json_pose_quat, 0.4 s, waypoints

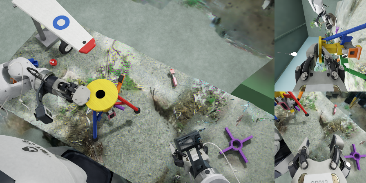R 358 -274 141, 52 64 -57, 78 -63 0, 72. L 315 39 213, 6 -99 10, -5 -11 -99, 9. Camera 176 -213 956, 30 17 -94, 48 -88 0
{"right": {"position": [0.358, -0.274, 0.141], "rotation": [0.200, -0.800, -0.381, -0.418], "gripper": 0.072}, "left": {"position": [0.315, 0.039, 0.213], "rotation": [0.001, -0.038, 0.668, -0.743], "gripper": 0.009}}

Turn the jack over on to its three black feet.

{"right": {"gripper": 0.073}, "left": {"position": [0.348, -0.012, 0.203], "rotation": [0.010, -0.019, 0.684, -0.729], "gripper": 0.000}}
